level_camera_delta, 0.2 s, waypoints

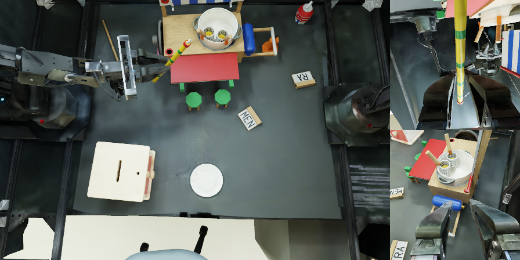R 216 587 531, -79 52 -32, -36 2 93, 25. L -77 589 304, 95 23 19, -18 -7 98, 10. Camera 818, -1 97 22, 100 1 0

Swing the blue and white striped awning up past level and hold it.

R500519524486513514499 L504477525499488481490
